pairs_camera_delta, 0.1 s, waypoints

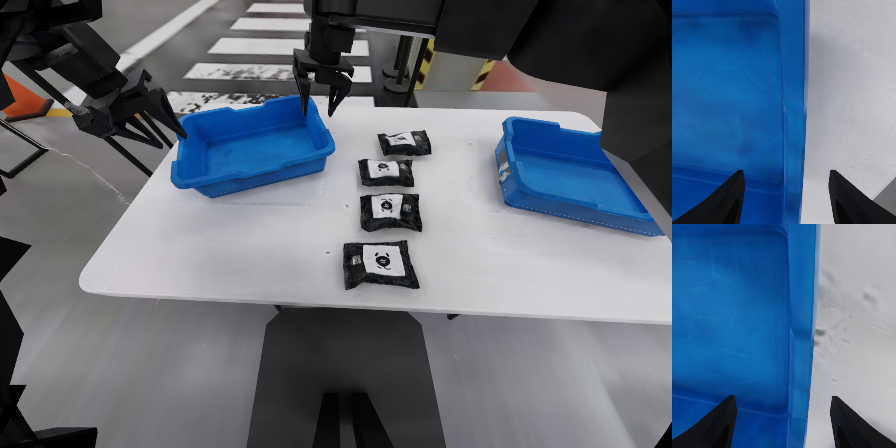R -40 -253 417, -21 56 80, 92 -16 35, 56. L -329 -170 369, 20 43 88, -93 38 3, 51. Base. Camera 331, 0 -50 -87

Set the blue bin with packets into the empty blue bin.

R: position x=-1 y=+5 z=+11 rotation rx=+1.3 ry=+0.4 rz=-0.4 grip=+1 | L: position x=-1 y=+6 z=+12 rotation rx=+0.4 ry=+0.9 rz=+0.5 grip=+1 | base forward=+0 left=+0 turn_left=+0.0
